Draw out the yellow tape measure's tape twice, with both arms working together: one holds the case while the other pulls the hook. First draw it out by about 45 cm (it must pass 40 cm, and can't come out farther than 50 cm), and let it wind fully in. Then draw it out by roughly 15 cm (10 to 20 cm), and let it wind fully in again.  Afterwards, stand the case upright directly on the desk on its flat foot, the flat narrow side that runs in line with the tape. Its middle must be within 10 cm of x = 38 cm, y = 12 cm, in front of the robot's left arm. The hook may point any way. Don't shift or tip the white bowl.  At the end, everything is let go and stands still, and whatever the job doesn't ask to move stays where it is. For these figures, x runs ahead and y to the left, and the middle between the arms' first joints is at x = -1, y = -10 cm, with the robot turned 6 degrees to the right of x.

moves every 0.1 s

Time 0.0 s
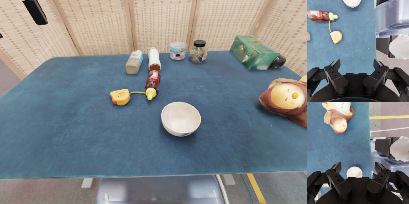C545 R569509299501600497492497400085e557423183 L446511309502600496489496401085e432423194

R491504504 L497500503500500497460
R483508507500498500500 L494501506500499493460
R470514512 L489501510500499489460
R460520516500497500500 L486502514499499485460
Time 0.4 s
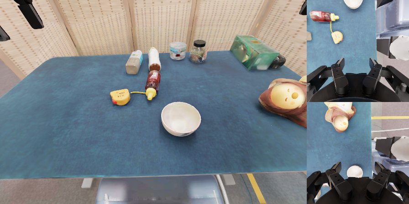C545 R565510300502600498494498400085e557422184 L444510310507600496490497401059e431423195

R460521515 L487502514499499485466
R459524516499497501500 L487503517498499484475
R459524516499497501500 L487504518498499484484
R457524517499497501500 L486504520498500483493
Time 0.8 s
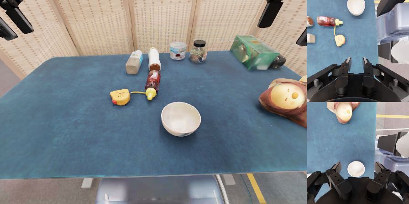C545 R554516305502600498499498400085e557420190 L439511313522597496492498400030e429422198

R467518513 L490504517499500487500
R466517514 L489503517499500487500
R464517516499499502500 L489503517499500486500
R458520519499498502500 L488503519499500484500
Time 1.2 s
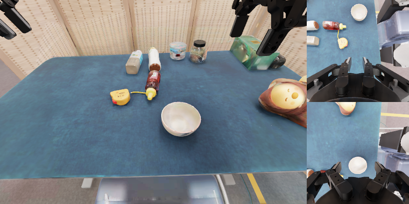C545 R545521309502600498502498400085e557418197 L436511316535594497493499400030e427420203

R466516515 L490503515498500488500
R464518515498499501500 L490503515498500487500
R463519516498499501500 L491502515497501486500
R458521518499498501500 L490501516497501483500
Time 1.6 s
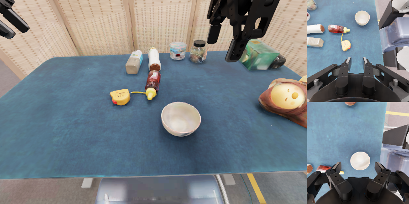C545 R535525313503600498505498400085e556416205 L432512320546589498496500400030e426419209

R466517514 L492501513497502487500
R464518515498499501500 L490501514497501487500
R463519516498499501500 L491501515497501486500
R458521519499498501500 L489501516498501484500
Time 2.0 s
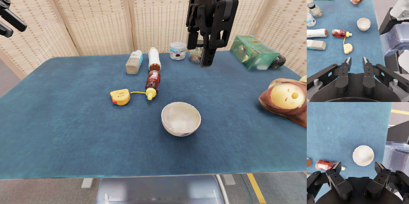C545 R525530317502600498508498400085e555416214 L428512323557582498497500400030e424417216

R466518515 L491501513498502487500
R466519515499498500500 L490502514498502487500
R465520517499498500500 L490502516498502486500
R461522519499497499500 L488501518498501484500
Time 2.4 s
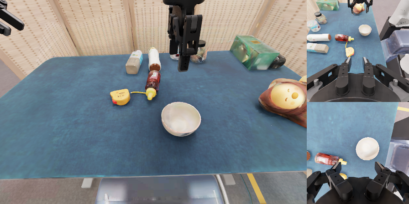C545 R515534320501600497510497401085e553416223 L425511326567574499498500400030e423417225

R469518516 L489502515498501488500
R467520516499498499500 L489503514498502489500
R465521518499498499500 L491503514498502489500
R461523520499497499500 L491501515499502487500
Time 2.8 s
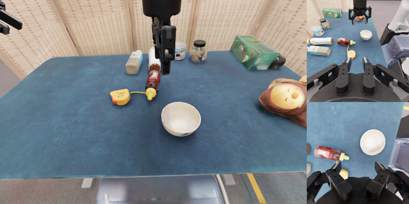C545 R506539324502600497513497401085e551418233 L422512329575566499499499400030e424417234

R469519516 L492502512499502490500
R467520517499498499500 L493503511499502492500
R465521518500498499500 L494503509499502494500
R460523520500497499500 L495501509499501494500
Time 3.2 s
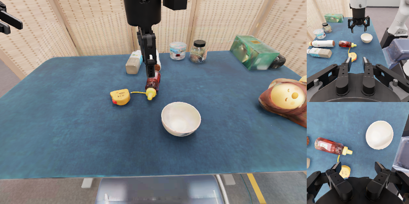C545 R497543328502600497517496401085e549420242 L420512331579561499499499400030e424417242

R467519516 L495501507499501495500
R465521517500498500500 L496500505499501496500
R464523519500498500500 L497500503500502497500
R460525521500497499500 L498500502500502497500
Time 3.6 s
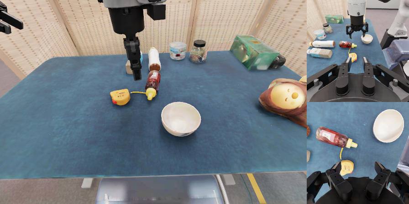C545 R487548332502600497520496402085e546424251 L419512332580559498499498400030e424418245

R468521516 L499500502500501497500
R468525516499498499500 L499500501500501497500
R468528517499498499500 L498501501
R467531518500497499500 L498501501
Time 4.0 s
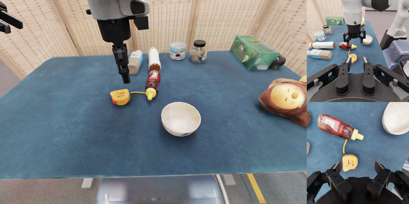C545 R478553336502600496523496403085e543430259 L419512333582558498498498400030e425418247

R473527515
R479529513
R484528511500499499500
R488526511
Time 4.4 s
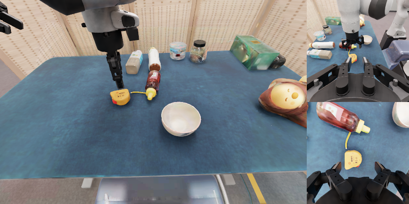C545 R472560338502600495525495403085e539435266 L419513333582557497498498400030e425418248

R490524510501499499500
R491521509
R493516507
R495515505
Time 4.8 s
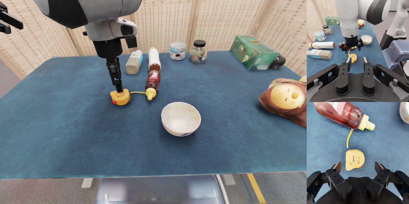C545 R470565339501600495526495404085e538438269 L419513333582557497498498400030e425418248

R497514505501499498500
R498514504
R498515504
R498515504
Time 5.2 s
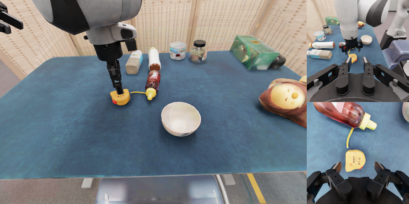C545 R469567339502600495527494404085e537440270 L419513333582557497498498400030e425418248

R498513504
R498510504
R498507504
R498506504
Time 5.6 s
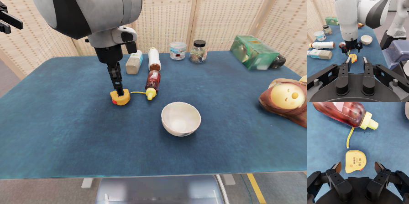C545 R469569340503600495527495404085e536441271 L419512333582557497498498400030e425418248

R498505503
R499504501
R500502501
hold
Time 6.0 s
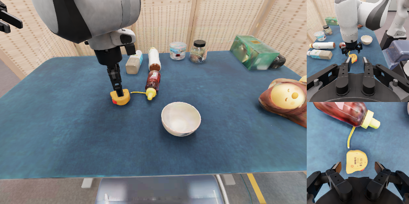C545 R469570340503600496527495404085e535442272 L419512333582557497498499400030e425418248

hold
hold
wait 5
R501507499
R501514499
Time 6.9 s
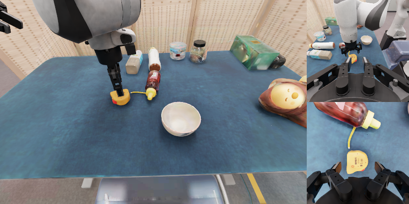C545 R469571341503600496527495404085e535442272 L419512333582557497498498400030e425418248

R501520499
R501523499
R501522499
R500519499
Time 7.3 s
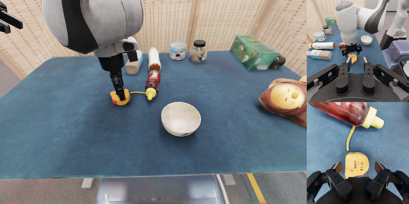C545 R470576340503600496527495404085e535444274 L419512333582557497498498400030e425418248

R499513500
R499510500
R499509501
R499510501
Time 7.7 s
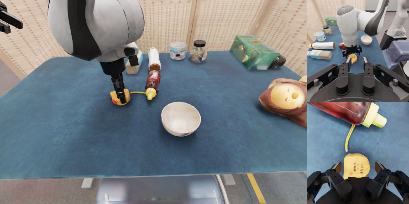C545 R470579340503600496527495404085e534446275 L419512333582557497498498400030e425418248

R499511501
R499510501
R499507501
R499504502
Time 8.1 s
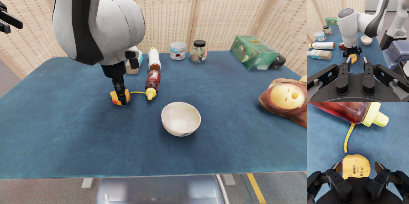C545 R470582340503600496527495404085e534447276 L419512333582557497498498400030e425418248

R498502502
R498501502
R498501502
R499502502
R499502501
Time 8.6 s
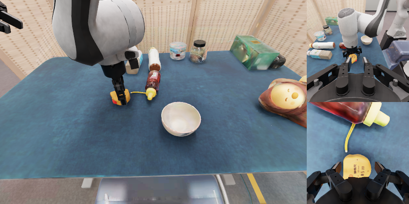C545 R470582340503600496527495404085e533447276 L419512333582557497498498400030e425418248

hold
hold
hold
hold
hold
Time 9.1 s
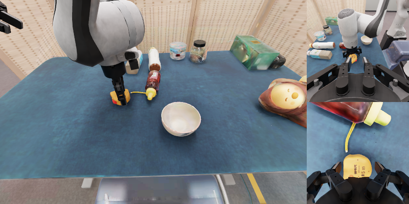C545 R469582340503600496527495404085e533448276 L419512333582557498498498400030e425418248

R500499500500499501460
R500499500500499501460
R499498500500499501460
R499498499500499500460
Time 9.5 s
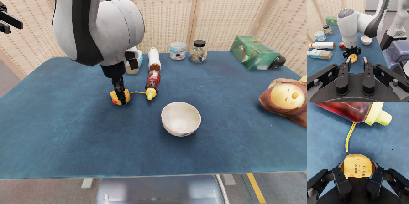C545 R469582341503600496527496404064e533448276 L419512333582557497498498400030e425418248

R499499499500499500460
R498498499500499500460
R495498500499500500460
R491498501
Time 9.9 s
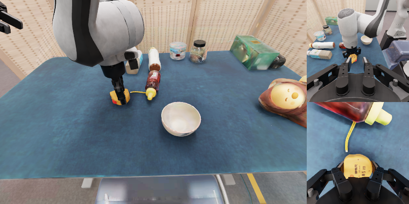C545 R469582341503600497527496404064e533448276 L419512333582557497498498400030e425418248

R483498503
R477498503
R471498504
R468498504
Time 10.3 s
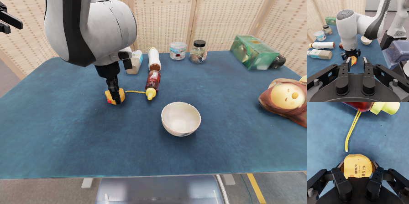C545 R462582342502600497528497404064e530450277 L419512333582557497498498400030e425418248

R467495505
R467491506
R474481504498502501490
R482471502498503504490
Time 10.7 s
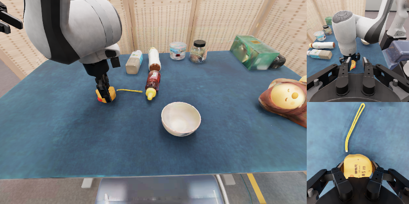C545 R453580343501600498528498404064e527453277 L419512333582557497498498400030e425418248

R491462497497505509490
R498455492495507514490
R505449484495509519490
R513446477496509522490
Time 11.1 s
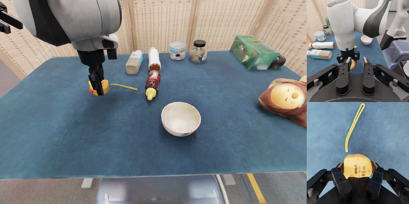C545 R449570344487599497519499402064e531449276 L419512333582557497498498400030e425418248

R516458476497506517490
R521460469498505517490 L507505500
R522461463498506518490 L514509500
R519468467499504515490 L514509499
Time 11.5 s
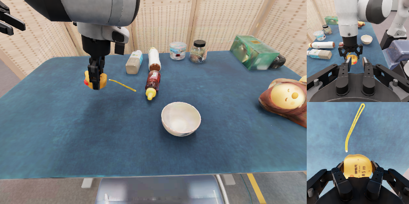C545 R451560339468595496511499401064e542440272 L420514333582558497498498400030e425418247

R523467466500505515490 L523515499
R524464466500506517490 L530519499
R521470470500505514490 L527516500
R523473472501504511490 L532518501
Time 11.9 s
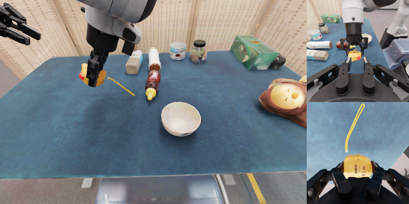C545 R454551332452588497504499400064e551433267 L427519332581559495496497400030e426418247

R522478476501504509490 L533518502501498498500
R518479477501503509490 L533519502501497498500
R515485482502502505490 L525513502501498497500
R514489485502501503490 L521511502501498497500
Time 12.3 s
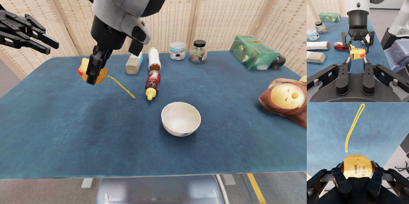C545 R457546328444583498500498400064e558429263 L436525331581559495496497400030e427418247

R512491487 L518509503501498497500
R510492487 L516509504502497498500
R510492488 L516508504502498498500
R510493490502499500490 L514507504502498498500
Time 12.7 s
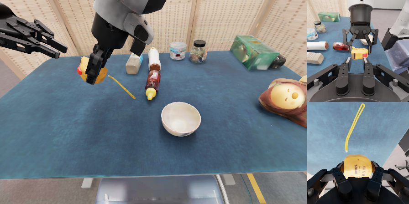C545 R458544326442582499499498400064e559428261 L440528331581559495497496400030e427418247

R510494491 L511504504502498498500
R509496492 L510504504502498498500
R509497493 L509504504502498498500
R508497493 L510504504502498497500
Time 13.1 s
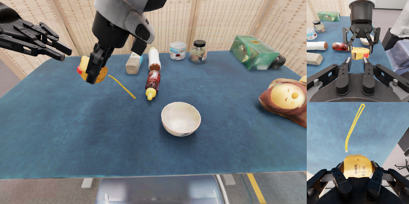C545 R459544326442581499499498400064e560427260 L442529331580559495497496400030e428418247

R507497493 L511504504502499497500
R507498494 L509503504502499498500
R505498496 L506503505503499498500
R503499498 L504502505503499498500
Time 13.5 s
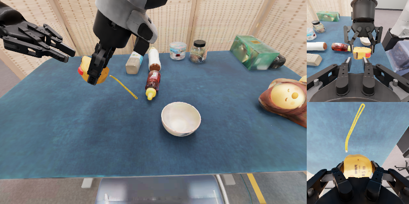C545 R460543324443582500500500400064e559426257 L444530331581559495497496400030e428418247

L503501505503498498500
L502500505503499498500
L502500505503499497500
L502500504502499498500
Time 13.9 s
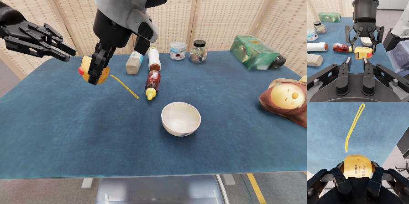C545 R461543324443582500500500400064e559425256 L445530332581558497498497400030e428418247

L501501502
hold
L499502501
L499502501
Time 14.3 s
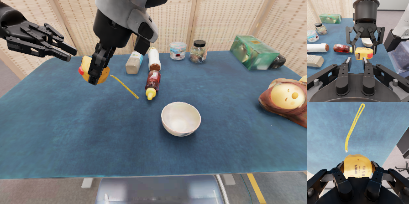C545 R461543324443582500500500400064e559425256 L445530332582557498498498400030e428418247

L498502501
L498502501
L498501500
R498500501 L499501501
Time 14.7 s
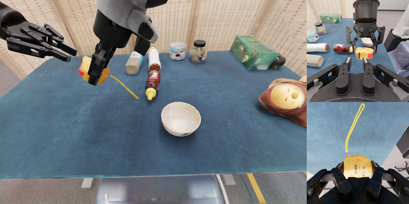C545 R461543324443582500500500400064e559426257 L445530332582557498498498400030e428418247

R498499501
R499499501
hold
hold
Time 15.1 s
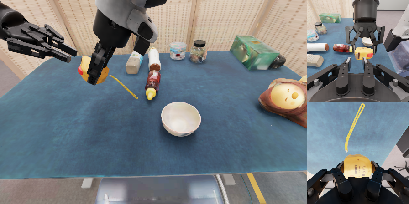C545 R460543324443582499500499400064e559426257 L445531332582557497498498400030e428418248

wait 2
L503500502501501500500
L507501502
L507502501
L508504501
L508505500501501500500
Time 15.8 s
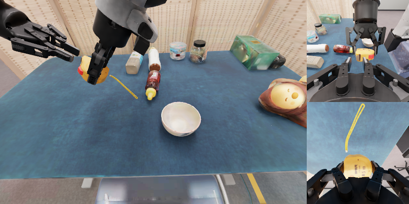C545 R460543324443582499500499400064e559426257 L447531332582557497497499400030e429418248

L509505500
L509505499
L509505498
L509506497
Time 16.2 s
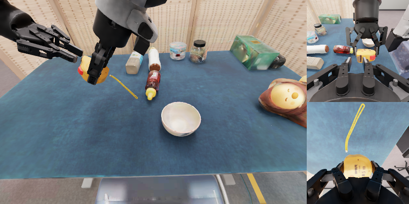C545 R460543324443582499500499400064e559426257 L448532333582557497497500400030e429418249

L508505497
L506504496
L505503496
L504502496
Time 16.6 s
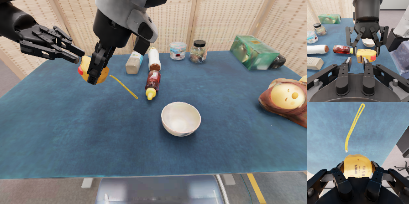C545 R460543324443582499500499400064e559426257 L449532333582557497497500400030e430418250

L504502496
L504502496
L504501496
L503500497
L501498498
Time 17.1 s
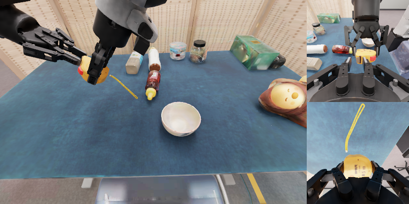C545 R460543324443582499500499400064e559426257 L450534332582558497496499400030e430418250

L499497499
L499497499
L499497499
L500497499
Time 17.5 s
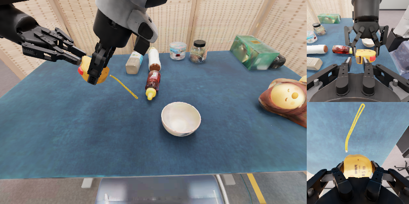C545 R460543324443582499500499400064e559426257 L450533332582557497497500400030e430418249

hold
hold
hold
hold
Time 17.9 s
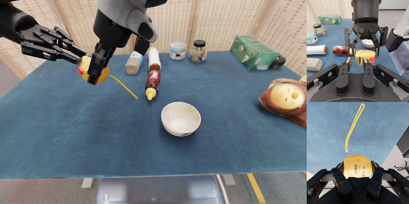C545 R460543324443582499500499400064e559426257 L450532332582557497497500400030e429418248

hold
hold
L499502500499501500470
L500502500499501500470
L500502500499501500473
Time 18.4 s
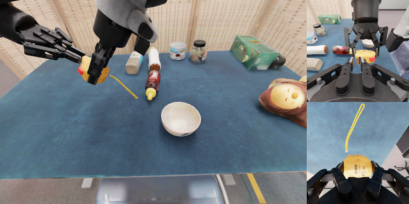C545 R460543324443582499500499400064e559426257 L450532332582557497497500400014e429418248

L500502500499501500482
L499502501499501500489
L499502501499500500490
L499502501499501500490
L499502501
L499502501
L499502501
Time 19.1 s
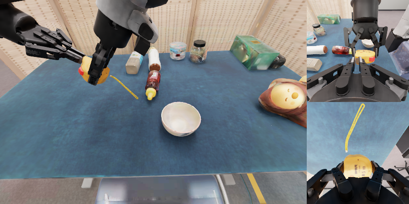C545 R461543324443582499500499400064e559426257 L451533332582557497496500400011e429418249

L499501502
L498501502
R498499501 L498501502
R498499501 L498501502
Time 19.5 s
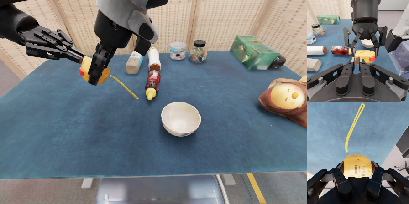C545 R461543324443582499500499400064e559426257 L451533332582557496496499400011e430418250

R498499501 L498501502
R498499501 L498501502
R498499501 L498500501
R498499501 L494498502
L490495502
L477486502
